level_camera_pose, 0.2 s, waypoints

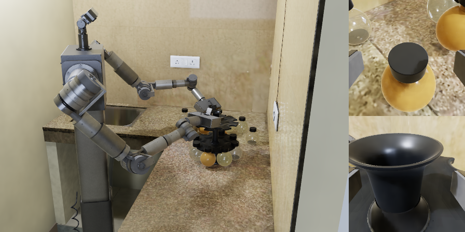R 222 687 1864, 64 17 75, 76 1 -65, 66. L 267 801 2127, 53 51 -68, -79 1 -61, 65. Camera 933, 0 34 94, 100 0 0
R556672716564517575576501435066 L567700782553551432421501439065

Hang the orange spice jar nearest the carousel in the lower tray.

R556672717563517576577500436066 L567700782553551432421501439066
